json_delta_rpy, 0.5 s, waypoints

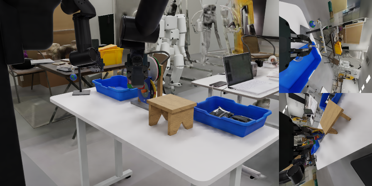R 348 -165 242, 50 58 -64, -75 66 0, 40. L 484 362 173, 51 74 -43, 83 -56 1, 21. Camera -436 -1059 540, 64 71 -30, 75 -67 -1

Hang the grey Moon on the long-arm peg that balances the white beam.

{"right": {"position": {"x": 0.2, "y": 0.0, "z": 0.1}}, "left": {"position": {"x": 11.1, "y": 12.0, "z": 1.8}, "rotation": {"roll": 0.7, "pitch": 0.2, "yaw": -1.0}, "grip": 0.00}}
